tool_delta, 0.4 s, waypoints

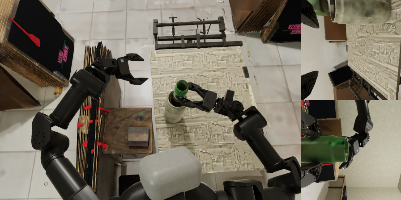R 127 917 414, -93 -1 38, 38 -1 93, 52. L -20 933 535, 82 51 25, -22 -12 97, 92. Camera 1258, 0 93 37, 100 0 0

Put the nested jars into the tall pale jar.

R488500500500500500459 L500500499500500500501
